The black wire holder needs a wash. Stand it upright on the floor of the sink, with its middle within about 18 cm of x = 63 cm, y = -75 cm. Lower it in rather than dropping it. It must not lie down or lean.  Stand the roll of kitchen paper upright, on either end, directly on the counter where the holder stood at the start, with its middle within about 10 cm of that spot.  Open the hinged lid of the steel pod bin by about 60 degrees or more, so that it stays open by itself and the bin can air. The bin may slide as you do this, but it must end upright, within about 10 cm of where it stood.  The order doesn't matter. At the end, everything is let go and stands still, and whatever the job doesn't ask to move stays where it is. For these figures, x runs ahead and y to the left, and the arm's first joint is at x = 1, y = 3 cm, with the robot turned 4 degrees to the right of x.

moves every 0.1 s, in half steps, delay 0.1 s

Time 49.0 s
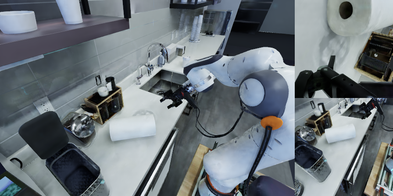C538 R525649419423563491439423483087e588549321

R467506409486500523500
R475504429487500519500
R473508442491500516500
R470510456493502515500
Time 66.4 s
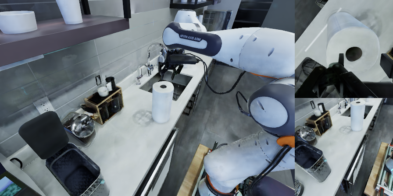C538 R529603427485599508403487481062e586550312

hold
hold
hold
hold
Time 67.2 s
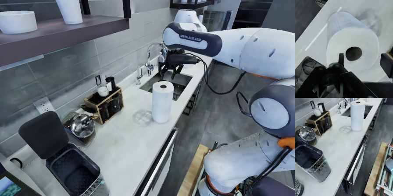C538 R529603427485599509403487481062e586550311

hold
hold
hold
hold
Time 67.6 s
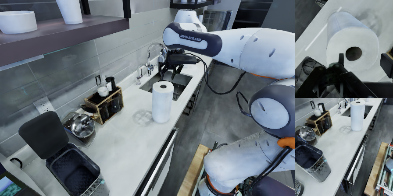C538 R529603427485599509403487481062e586550311

hold
hold
hold
hold
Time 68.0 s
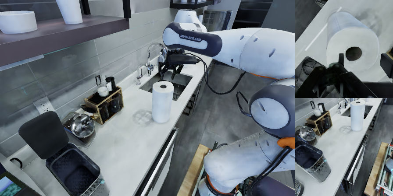C538 R529603427485599509403487481062e586550311

done
